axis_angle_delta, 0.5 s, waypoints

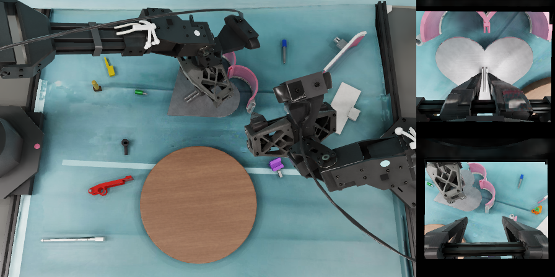R 58 -105 170, 69 25 -68, 33 -94 -1, 65. L 153 24 54, 2 -4 -100, -78 -63 1, 10. Camera -184 37 815, 27 -3 -96, 2 -100 4

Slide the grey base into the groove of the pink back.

right position: -0.1 0.4 0.7; rotation: 0.16 -0.87 -0.47 3.4; gripper: 6.5
left position: 1.1 -1.4 -1.1; rotation: 0.93 0.35 -0.08 2.4; gripper: 0.0
